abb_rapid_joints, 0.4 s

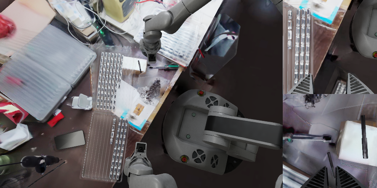R joints 53 -34 -134 -87 24 -22 54, 548 -240 64, 4 -10 -99, 93 36 0, 14. L joints -78 69 140 -121 -36 50 -50, 449 298 171, 7 -7 -99, -98 -19 -6, 59. Camera 448 220 1153, 7 -21 -97, -96 -29 0
T_ROB_R: MoveAbsJ [52.8,-33.6,-134.2,-86.5,23.9,-21.7,54.1], vmax, fine, tool0;
T_ROB_R: g_MoveTo 14.2;
T_ROB_L: MoveAbsJ [-77.9,69.0,140.5,-121.3,-36.0,49.6,-50.2], vmax, fine, tool0;
T_ROB_L: g_MoveTo 58.8;

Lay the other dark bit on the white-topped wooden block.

T_ROB_R: MoveAbsJ [50.8,-32.7,-134.5,-84.9,23.3,-21.8,52.9], vmax, fine, tool0;
T_ROB_R: g_MoveTo 15.8;
T_ROB_L: g_MoveTo 60.3;
